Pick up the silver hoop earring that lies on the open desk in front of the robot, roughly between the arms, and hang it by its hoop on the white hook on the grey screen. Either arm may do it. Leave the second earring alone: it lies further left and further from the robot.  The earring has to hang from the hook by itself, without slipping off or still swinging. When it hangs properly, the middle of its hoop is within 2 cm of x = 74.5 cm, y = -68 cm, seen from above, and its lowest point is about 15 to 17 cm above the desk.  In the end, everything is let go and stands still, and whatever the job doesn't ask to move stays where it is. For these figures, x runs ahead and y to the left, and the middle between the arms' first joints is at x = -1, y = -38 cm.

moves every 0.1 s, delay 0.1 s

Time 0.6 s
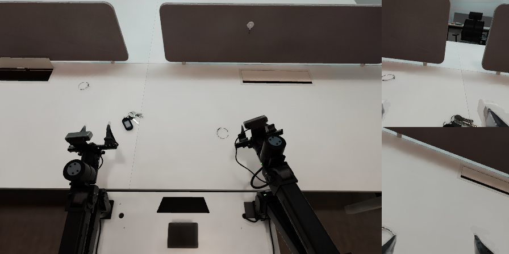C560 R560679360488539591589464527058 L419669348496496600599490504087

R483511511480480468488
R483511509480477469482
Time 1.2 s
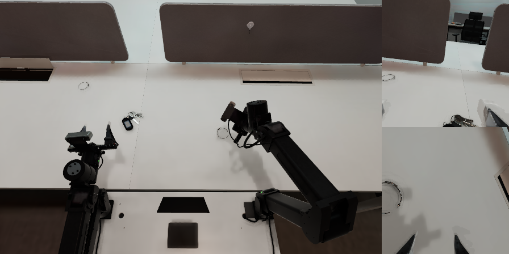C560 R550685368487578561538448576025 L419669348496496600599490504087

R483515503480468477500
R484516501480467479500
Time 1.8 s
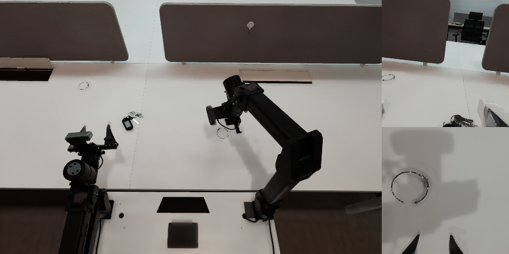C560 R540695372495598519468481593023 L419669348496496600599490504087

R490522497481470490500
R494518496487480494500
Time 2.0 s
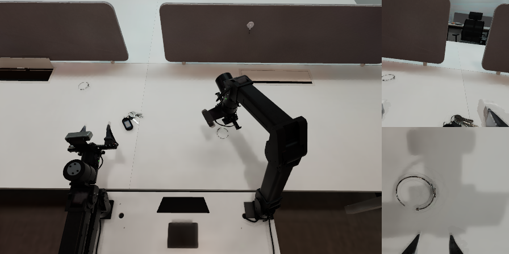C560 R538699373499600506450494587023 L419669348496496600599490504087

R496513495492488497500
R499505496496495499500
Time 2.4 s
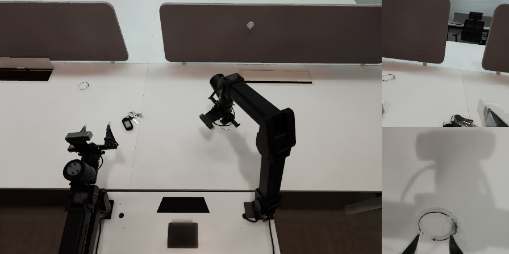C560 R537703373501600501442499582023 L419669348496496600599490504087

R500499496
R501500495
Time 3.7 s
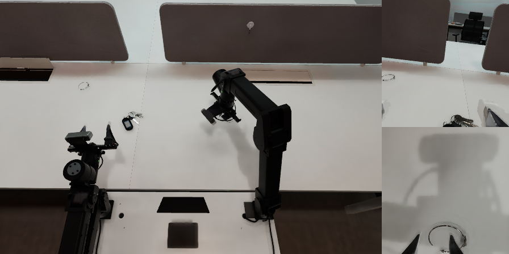C560 R540704383500600499447501584023 L419669348496496600599490504087

R516510535500507500500
R513509527500505500500
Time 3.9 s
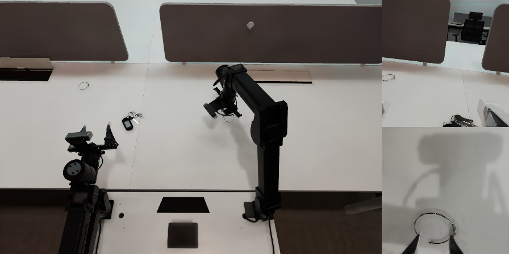C560 R544706390500600499451501587023 L419669348496496600599490504087

R509507520499504500500
R504503510
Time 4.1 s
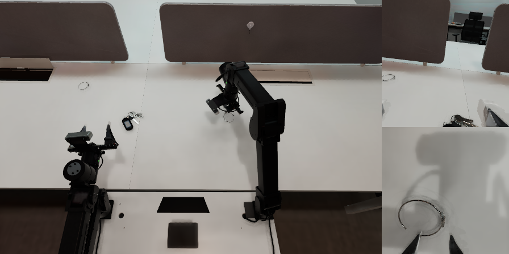C560 R546708394500600499453501588023 L419669348496496600599490504087

R501501502
hold
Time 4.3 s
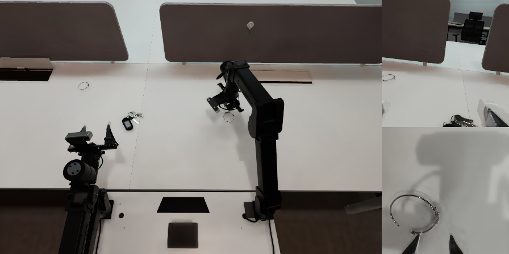C560 R546708395500600498454502589023 L419669348496496600599490504087

hold
hold
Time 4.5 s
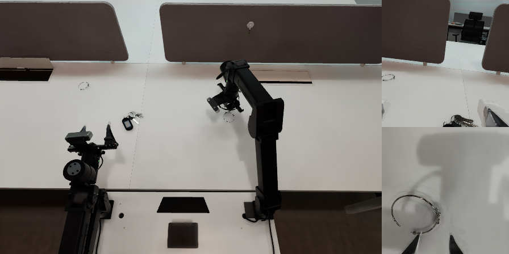C560 R546708395500600498454502589023 L419669348496496600599490504087

R499506500501496500500
R498512500501493500500
R498513501501492500500
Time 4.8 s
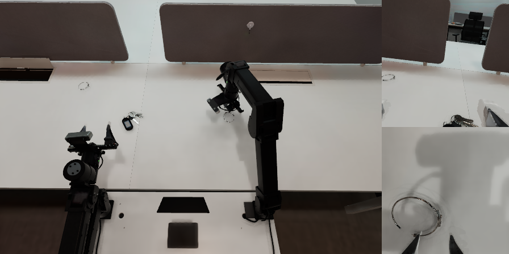C560 R546711394501600497451503587023 L419669348496496600599490504087

R497509502502493500500
R498506501501495500500
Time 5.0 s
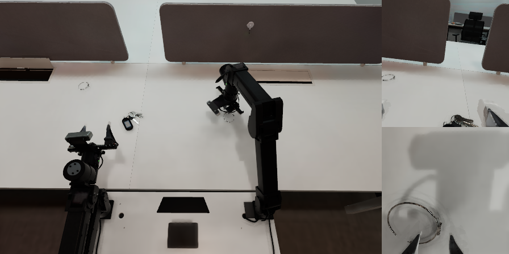C560 R546713394500600498447502585023 L419669348496496600599490504087

R499505502501497500500
R500506502
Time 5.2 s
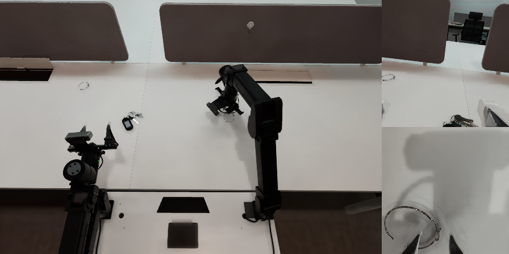C560 R546714394500600498445502584023 L419669348496496600599490504087

R500508501
R500507500
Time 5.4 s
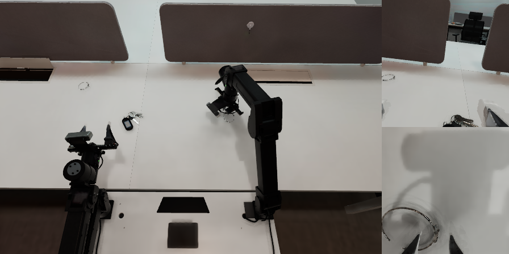C560 R546715394500600498445501583023 L419669348496496600599490504087

R500506500
R500506501
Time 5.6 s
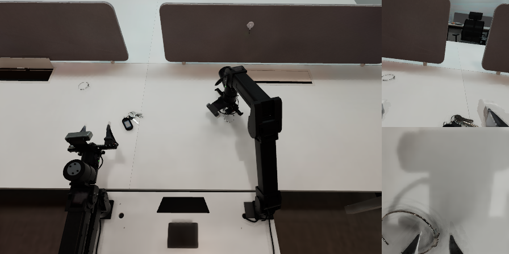C560 R546716394500600498445501583023 L419669348496496600599490504087

R500504501
R500503500
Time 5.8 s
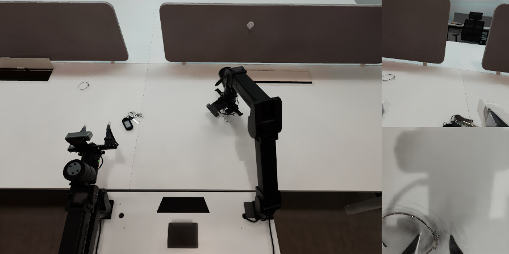C560 R546717394500600499445501583023 L419669348496496600599490504087

R500502500500500499477
R500501500500500499477
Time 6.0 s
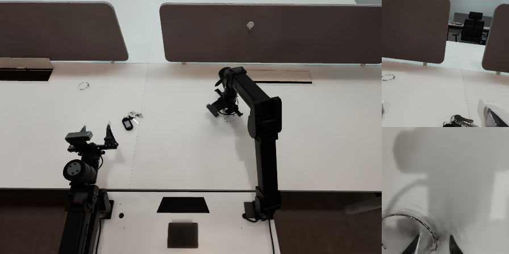C560 R546717394500600498445501583010 L419669348496496600599490504087

R500501501500500500490
hold
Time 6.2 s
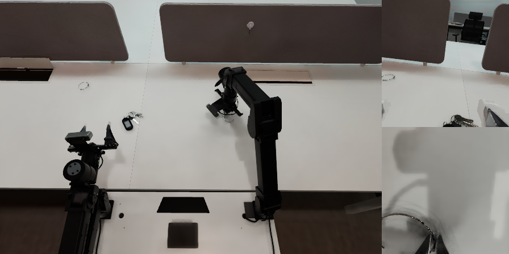C560 R546717394500600499445501583004 L419669348496496600599490504087

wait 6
R502491500502504500497
R503481501504507501497
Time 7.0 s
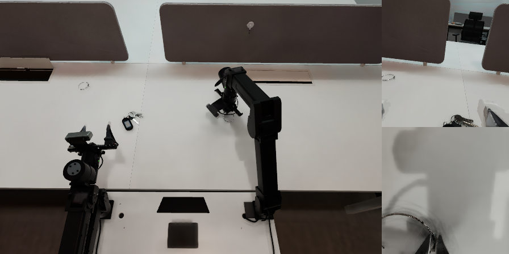C560 R546717394500600499445501584004 L419669348496496600599490504087

R506468504509518503497
R509459508514527505497
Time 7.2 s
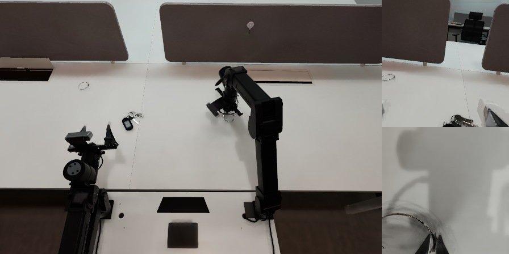C560 R546712394499600503452497588004 L419669348496496600599490504087

R512458514517535508497
R514460518518538511497
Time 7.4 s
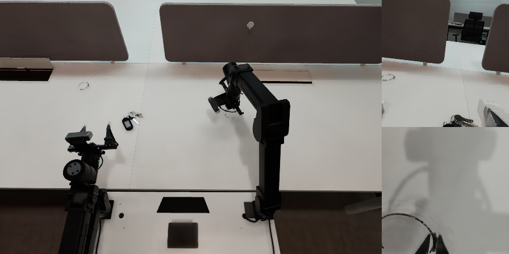C560 R548704396497599513471486595004 L419669348496496600599490504087

R515464521519540514497
R514466522519539516497
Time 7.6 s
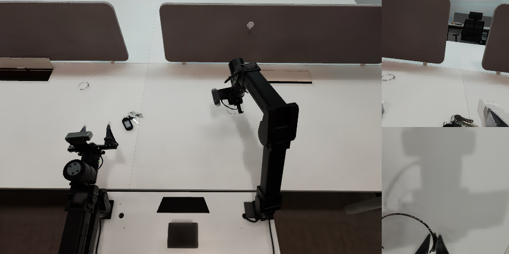C560 R552698399495597525497475597004 L419669348496496600599490504087

R513469525519538519497
R513470526519537522497
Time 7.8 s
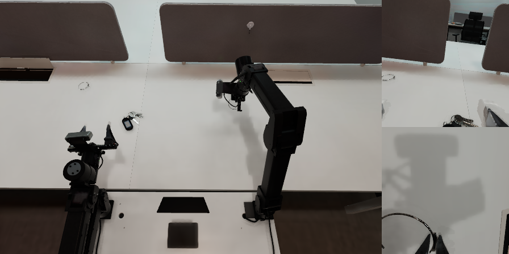C560 R555693403494593537522465591004 L419669348496496600599490504087

R513472528519537524497
R512472530519535526497
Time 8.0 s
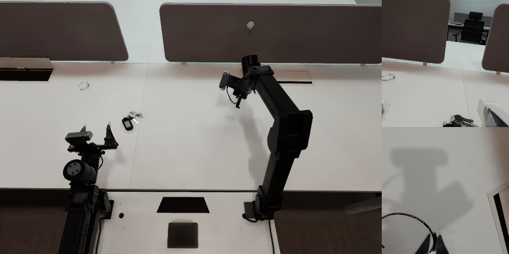C560 R558690407492587549547460579004 L419669348496496600599490504087

R511473531519533528497
R511473532519532530497
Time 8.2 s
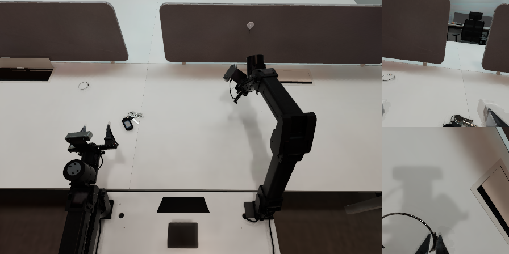C560 R561687412491580559569462562004 L419669348496496600599490504087

R511474533519531532497
R511474533520529533497
